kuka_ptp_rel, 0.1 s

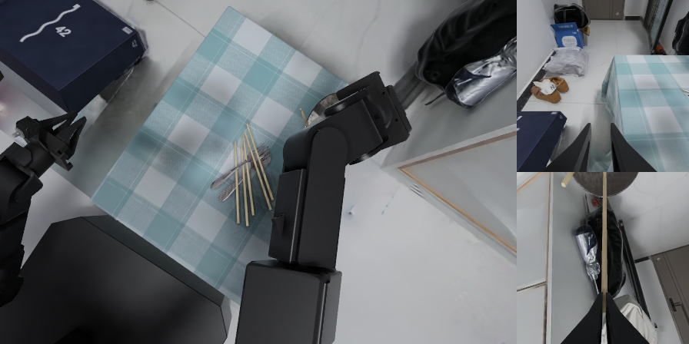R joints -103 17 112 -44 49 52 -31, 732 -268 346, 64 -24 -73, 50 85 16, 3. L joints 3 -5 2 120 6 -1 -54, 443 220 174, 93 -2 -36, -3 -100 0, 19. Camera 486 -180 936, 8 5 -100, 53 -85 0

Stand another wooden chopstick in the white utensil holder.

R: PTP_REL {A1 0.89, A2 -0.01, A3 -0.37, A4 -0.24, A5 -0.23, A6 0.09, A7 1.02}
R: GRIP(0.0)
L: GRIP(19.5)
